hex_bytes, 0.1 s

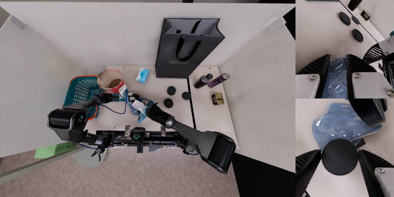R -41 631 90, -29 94 17, 54 2 84, 73. L -72 632 191, 90 42 12, 37 -58 -73, 28. Camera 690, 0 96 28, 100 0 0

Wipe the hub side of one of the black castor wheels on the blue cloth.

7DF7C48078007F68026AE8008008007F680C7FEBA4
